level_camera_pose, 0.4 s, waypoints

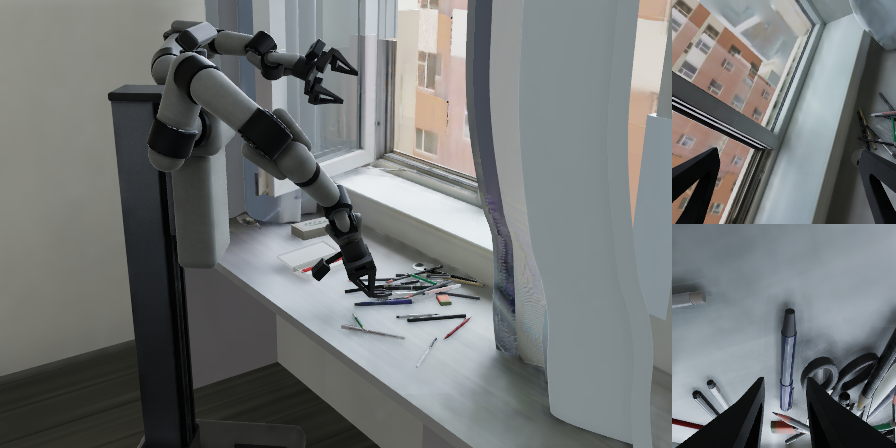R 77 778 1686, 34 94 3, -11 1 99, 26. L 26 348 1939, 91 34 -23, -40 63 -67, 89. Camera 822, 0 34 94, 100 0 0
R519695671534594503489501599026 L506587735591534477460563433089

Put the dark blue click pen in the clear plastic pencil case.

R520703672534594503492500600018 L506587735591535477460563433089
